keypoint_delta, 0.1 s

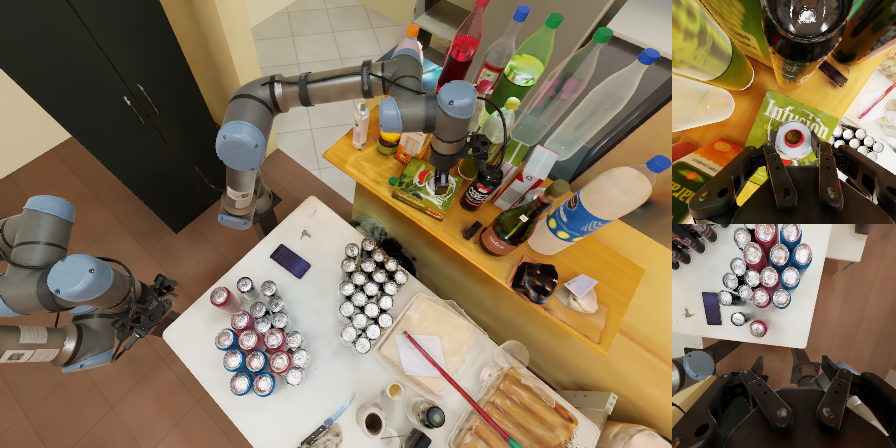R -432 819 161, -3 100 2, -55 0 -84, 88. L 301 751 502, 17 98 -2, -12 0 -99, 51. Camera 1180, 1 90 44, 100 -1 0

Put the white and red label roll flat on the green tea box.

R500500500500500500500500500 L500501500504501534496501465
